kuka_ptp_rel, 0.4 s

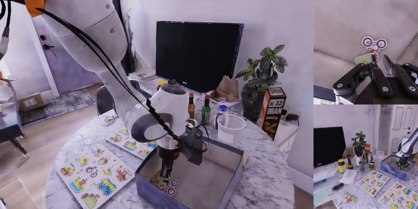R joints -23 28 5 -131 3 156 -137, 482 -149 68, -4 7 -100, -91 -42 0, 23. Camera 147 -421 599, 66 58 -48, 64 -77 -6

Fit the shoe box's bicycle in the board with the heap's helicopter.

PTP_REL {A1 2.90, A2 5.15, A3 -3.04, A4 1.37, A5 -4.96, A6 7.52, A7 4.48}
GRIP(23.1)
